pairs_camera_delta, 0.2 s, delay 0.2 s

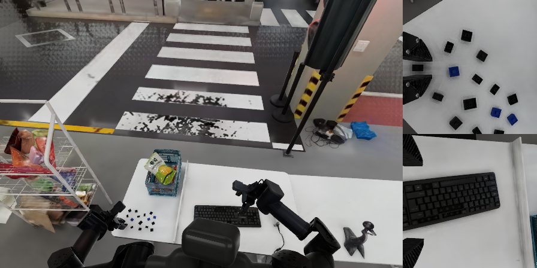R 202 420 1183, -43 57 70, 20 -70 68, 97. L -494 574 1260, 22 48 85, 72 51 -47, 20. Camera 1332, 2 -69 -72

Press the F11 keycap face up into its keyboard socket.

R: position x=+0 y=+0 z=+0 | L: position x=+0 y=+1 z=+2 grip=-1
